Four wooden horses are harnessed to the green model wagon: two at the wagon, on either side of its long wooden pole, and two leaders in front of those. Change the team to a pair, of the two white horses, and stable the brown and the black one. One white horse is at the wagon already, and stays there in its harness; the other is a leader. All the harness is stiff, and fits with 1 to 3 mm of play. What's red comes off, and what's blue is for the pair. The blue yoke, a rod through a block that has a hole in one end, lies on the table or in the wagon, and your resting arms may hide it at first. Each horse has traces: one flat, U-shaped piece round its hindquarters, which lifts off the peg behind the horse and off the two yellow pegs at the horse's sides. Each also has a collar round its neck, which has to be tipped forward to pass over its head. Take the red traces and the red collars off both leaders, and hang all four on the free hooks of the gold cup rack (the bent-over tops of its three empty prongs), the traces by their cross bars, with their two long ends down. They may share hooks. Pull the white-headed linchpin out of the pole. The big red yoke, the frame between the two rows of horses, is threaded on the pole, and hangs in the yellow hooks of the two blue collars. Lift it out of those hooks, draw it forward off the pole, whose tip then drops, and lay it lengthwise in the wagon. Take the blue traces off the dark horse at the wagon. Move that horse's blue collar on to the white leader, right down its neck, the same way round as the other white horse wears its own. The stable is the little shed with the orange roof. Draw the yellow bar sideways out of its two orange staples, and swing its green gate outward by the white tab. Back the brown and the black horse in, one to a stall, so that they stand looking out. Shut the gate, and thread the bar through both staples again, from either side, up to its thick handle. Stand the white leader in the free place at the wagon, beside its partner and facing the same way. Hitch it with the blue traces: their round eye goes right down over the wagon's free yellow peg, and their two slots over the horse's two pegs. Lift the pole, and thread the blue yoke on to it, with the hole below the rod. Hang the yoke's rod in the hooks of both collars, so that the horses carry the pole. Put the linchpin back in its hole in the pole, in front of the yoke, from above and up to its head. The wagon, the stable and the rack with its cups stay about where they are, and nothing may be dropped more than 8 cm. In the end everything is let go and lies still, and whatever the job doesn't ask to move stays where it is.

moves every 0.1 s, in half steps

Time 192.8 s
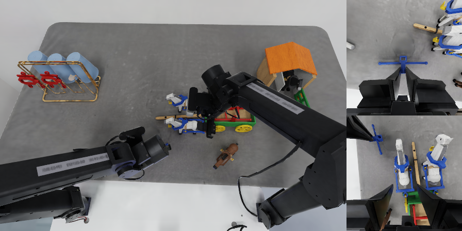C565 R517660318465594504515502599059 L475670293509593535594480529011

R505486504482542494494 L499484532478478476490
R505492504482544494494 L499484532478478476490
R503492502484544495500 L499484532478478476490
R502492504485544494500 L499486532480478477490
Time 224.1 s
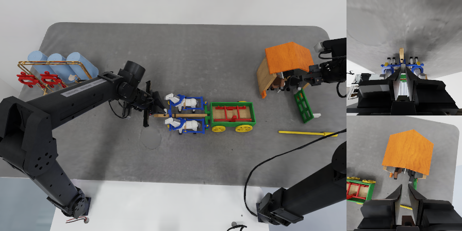C565 R609639346493588546598498520014 L487663329563578499500501600011

R545508474502452501494 L496512495
R542530477503450502495 L496512495
R542542477503450502500 L496508495
R524530485503466502500 L498506496
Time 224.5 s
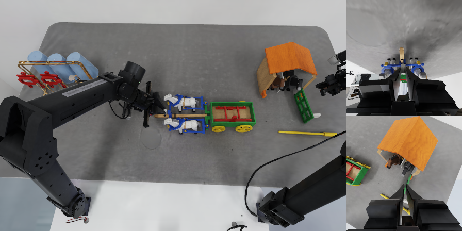C565 R619645342481588543590498544004 L487664329562578499500501600011

R516536489503472502496 L498504496
R517546490505470504500 L498504496
R527558488504472505500
R516538492502480504500
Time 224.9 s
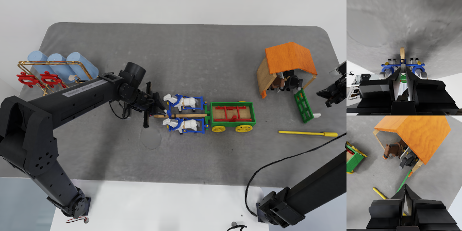C565 R624654340473587540582498557000 L487664328562578499500502600011

R505528496503484502500
R504526495505486504500
R505532494502486504500
R505528494502488504500
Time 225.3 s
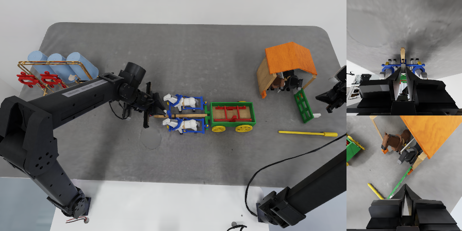C565 R626659340471587539577498564000 L487664328562579499500502600011

R502522497502490504500
R501516498502492504500
R500514497502494504500
R498512496502494504500
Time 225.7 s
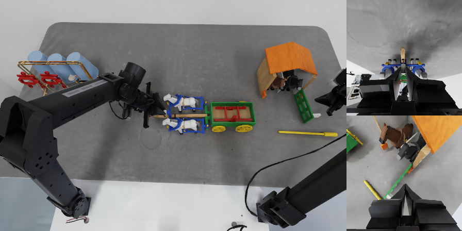C565 R628662339470587539575496567000 L487664328562579499500502600011

R500514497502494504500
R498516496501494506500
R495510496501496506500
R494502498501498506500
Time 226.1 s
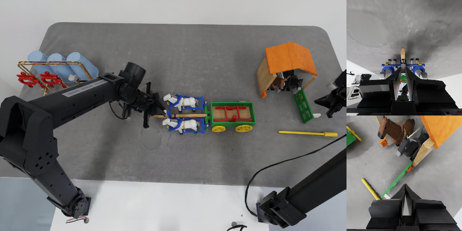C565 R629665339469587538573497568000 L487664328562579499500502600011

R493500500501498506500
R491500498501498506500
R491500498501498506500
R491500498501498506500
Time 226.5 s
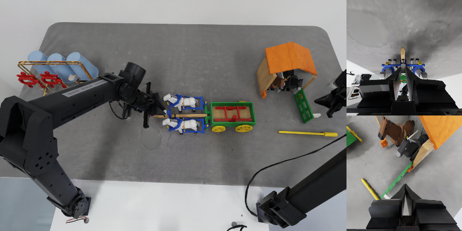C565 R628665339468587538573497568000 L487664328562579499500502600011

R492500497
R497500498
hold
hold
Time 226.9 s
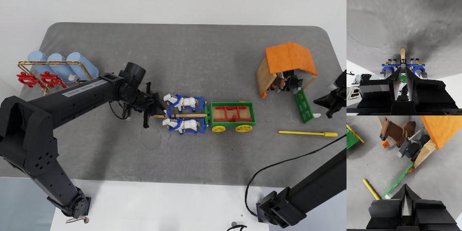C565 R628665339466586538573498569000 L487664328562579499500502600011

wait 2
R491510498 L500496500
R480522497 L500494500
R483516500 L500490500
R491502506503502500500 L502488501
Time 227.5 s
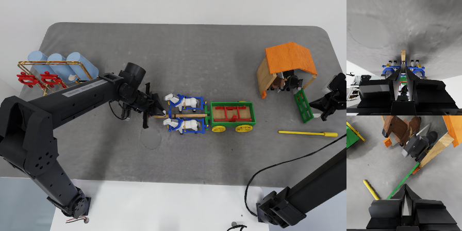C565 R625668338465586537572499569000 L486665328560580498499503600011

R488494503504510501500 L505482504
R482492501504516501500 L506480502
R476488505504520501500 L504480501
R472488507506522502500 L503480502
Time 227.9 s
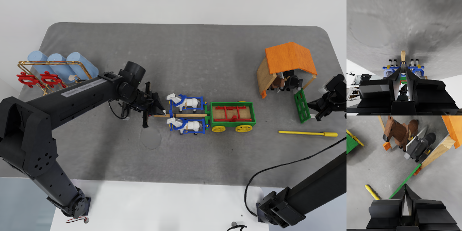C565 R621668337469585542578498562000 L486664328560580498499503600011

R467490510506526505500 L502482501
R466492515509532504500 L499482502
R464492521511534506500 L499484502
R465492524511536506500 L499486502
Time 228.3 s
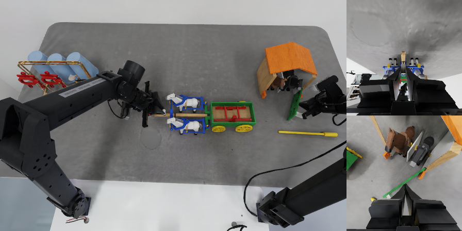C565 R614668338475583550589499546000 L486662328561580498499503600011

R468492529512538504500 L502488501
R473492532512538504500 L502490501
R478492536513538502500 L502490501
R483492540512538501500 L502490501
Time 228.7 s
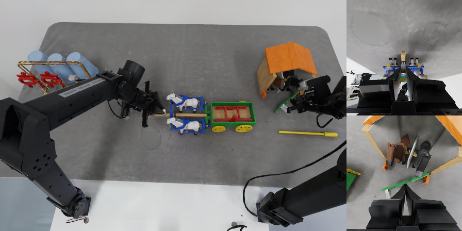C565 R607668343485579559597500526000 L486662328561579498499503600011

R489490542512538501500 L500492503
R494488538511534498500 L500494503
R502488531510526497500 L500496503
R504488528510522497500
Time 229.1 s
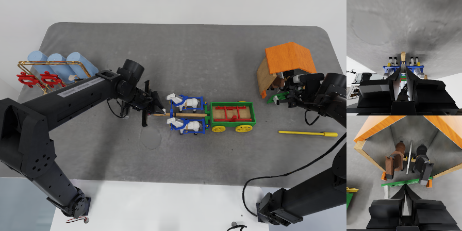C565 R605668348494577563600500509000 L486661328561579498499503600011

R504488525510520497500
R507488520508516496500
R507488520508514496500
R506486522510512497500
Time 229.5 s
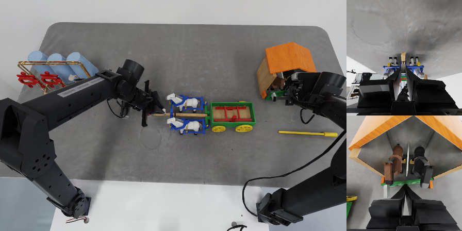C565 R604669350499577564600500501000 L486661328561579498499503600011

R508486523511514496500
R508486526509514494500
R509486522508510496500
R509486514508506496500
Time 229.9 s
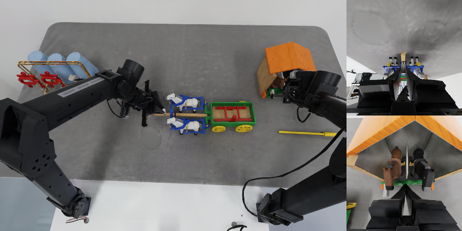C565 R604669352502576565600500496000 L486661328561579498499503600011

R509486512508504496500
R509486512506504495500
R509484512506502495500
R509486512506502495500
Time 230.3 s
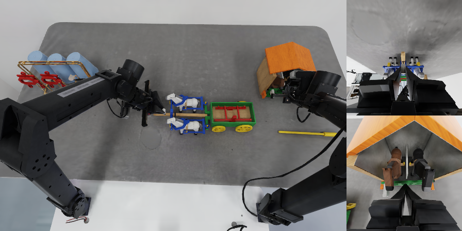C565 R604669352503576565600500496000 L486661328561579498499503600011

R507486510505502496500
R507488508505502496500
R504492505
R504492505
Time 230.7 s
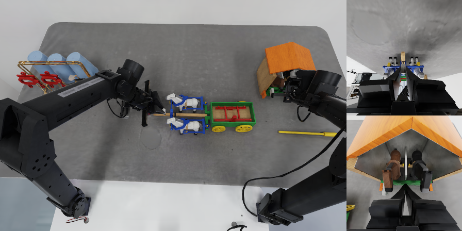C565 R604668352504575566600499495000 L486661328561579498499503600011

R504494505
R504494505
R504494505
R504494505
R502494504
R502494504
R502494504
R502496504
R502496504
R502496504
R502496504
R502496504
R500496503
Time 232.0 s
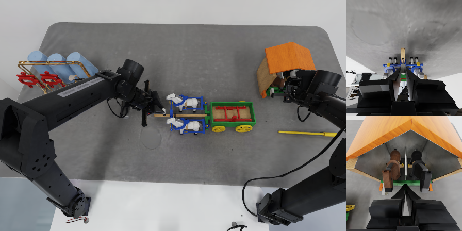C565 R604668352505575566600499495000 L486661328561579499499502600011

R500496503
R500496503
R500496503
R500498503
R500490490
R501484476 L501500498
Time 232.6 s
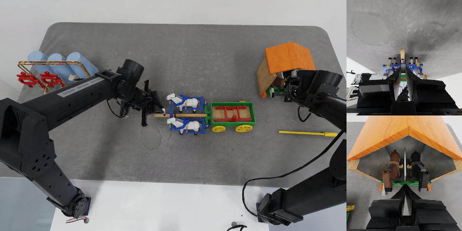C565 R606664353507572569600497494000 L486661328561579499499502600011

R500488460499502502514 L501502498
R493516437486504509505 L501504498
R499544429473516520500 L501506498
R509548432469528524500 L501508498
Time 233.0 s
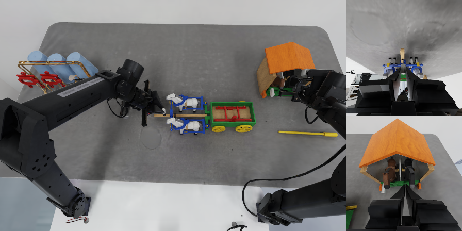C565 R609659349511569572599498487001 L486661328561579499499502600011

R516552432467536528507 L500508497
R518548433467540528508 L500510497
R517546435467540528507 L501508498
R515546434467540528500 L501506498
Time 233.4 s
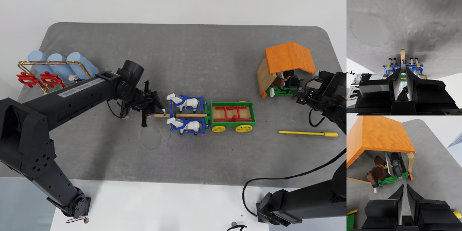C565 R615660343519575563593507464008 L486662328561579499499502600011

R515548434468540529505 L501506498
R515550431467540530500 L501506498
R513550430467538530505 L501506498
R512548431466538529500 L501504498
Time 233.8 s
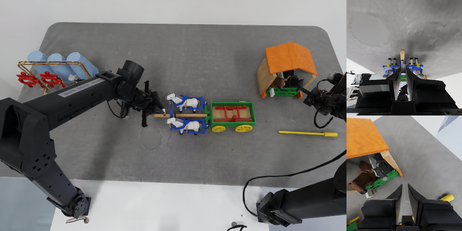C565 R622661338524582552580514442014 L486662328561579499499502600011

R510546430466540529500 L500504497
R509546429467540530500
R509546429467540530506
R507544428467540530506
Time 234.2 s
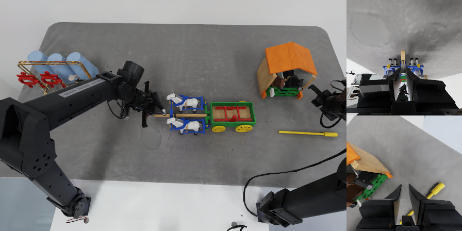C565 R629663332525588540562517423019 L486663328561579499499502600011

R505542426467540530506
R505540426467540530500
R503540427466540532500
R503538427466540532500
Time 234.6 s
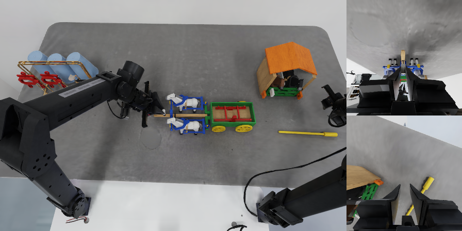C565 R635665327523593527540516410023 L486663328561579499499502600011

R501538426466540532500
R498536426468540533500
R484532438472526527500
R480530440474522525500
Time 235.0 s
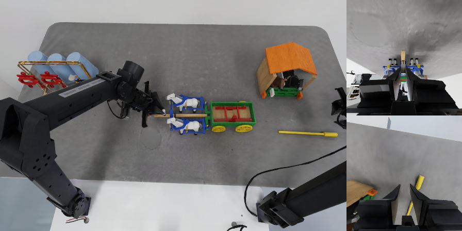C565 R640666322518597517519513403023 L486663328561579499499502600011

R482528441474522525500
R484528438472524527500
R476526445475516524500
R471524448476514522500
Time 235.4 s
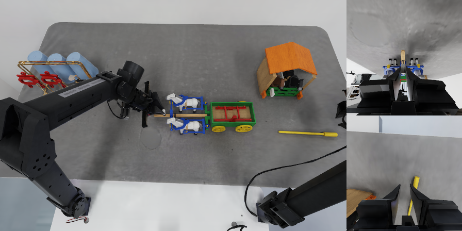C565 R643667320515598512507511401023 L486663328561579499499502600011

R473524450476514522500
R477524448476514522500
R475524446475514524500
R474524448475516524500
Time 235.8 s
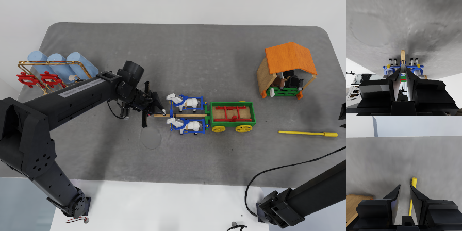C565 R646667318512599508498509400023 L486663328561579499499502600011

R471524448476512522500
R466522452477508520500
R462518457480504517500
R461520458480502517500
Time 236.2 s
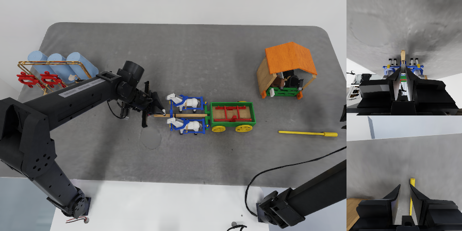C565 R646668317511599506494507400023 L486663328561579499499502600011

R463520460480500517500
R463518460480500517500
R463518460480500517500
R467514468484500515500
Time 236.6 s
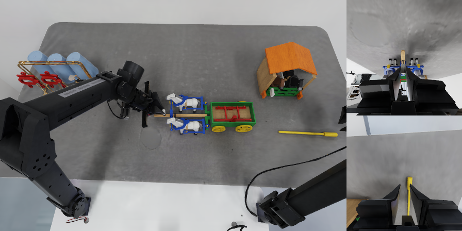C565 R644669314507600502493502400023 L486663328561579499499502600011

R474510475489500512500
R483506482492500507500
R492504491
R496500495
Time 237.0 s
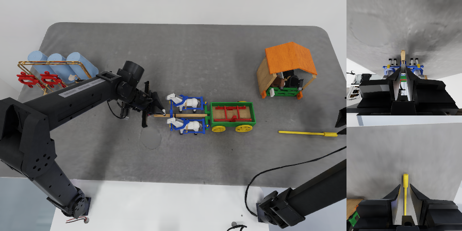C565 R642670312504600498493498400023 L486663328561579499499502600011

hold
hold
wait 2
R500516500 L500502500
R500528500 L500504500
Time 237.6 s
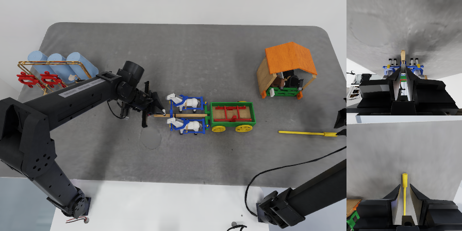C565 R641671311503600497493497400023 L486663328561579499499502600011

R502528501 L500506500
R503524502 L500506500
R503520502 L499506502
R503518502 L499506502
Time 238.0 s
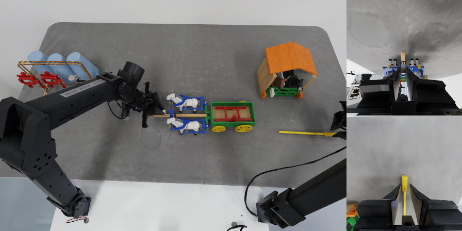C565 R641676311503600497493498400023 L486664328561579498499502600011

R503518502 L499506502
R503514502 L499504502
R503512502 L499506502
R503512502 L499508502
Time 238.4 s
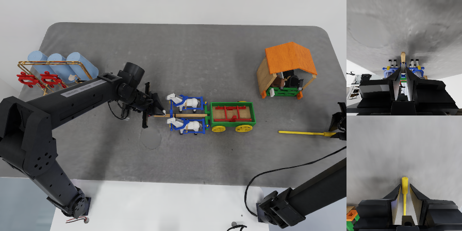C565 R642678311503600497494498400023 L486664328561579498499503600011

R502510501 L499506502
R502508501
R502506501
R502504501
